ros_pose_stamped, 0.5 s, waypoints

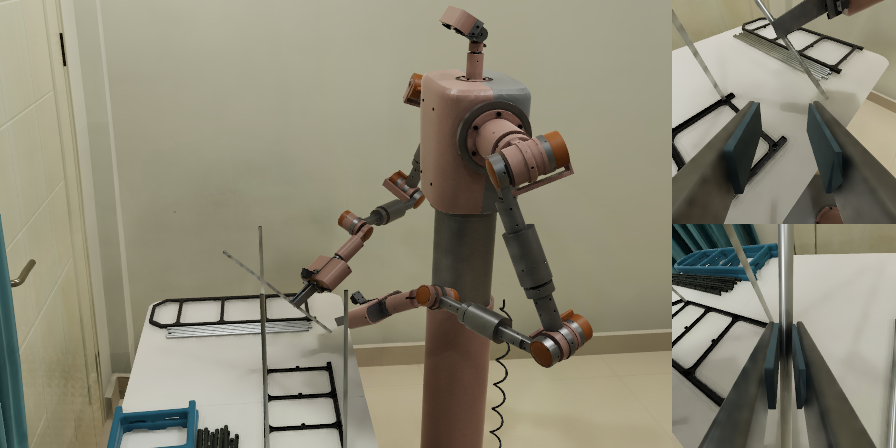R 430 -97 151, 72 49 -49, 45 -87 -21, 8. L 314 33 160, 57 -65 -50, -75 -66 0, 30. Camera 523 1774 1061, -10 -93 -34, -99 11 0
right_pose: {position: {x: 0.4299, y: -0.0971, z: 0.1509}, orientation: {x: -0.848, y: -0.153, z: -0.463, w: 0.206}}
right_gripper: {position: 0.0078}
left_pose: {position: {x: 0.3136, y: 0.0329, z: 0.1602}, orientation: {x: 0.791, y: -0.355, z: 0.454, w: 0.205}}
left_gripper: {position: 0.0302}

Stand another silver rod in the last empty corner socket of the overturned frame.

right_pose: {position: {x: 0.3620, y: -0.0394, z: 0.2114}, orientation: {x: -0.652, y: -0.247, z: -0.642, w: 0.320}}
right_gripper: {position: 0.0000}
left_pose: {position: {x: 0.3111, y: 0.0322, z: 0.1617}, orientation: {x: 0.791, y: -0.352, z: 0.456, w: 0.207}}
left_gripper: {position: 0.0304}
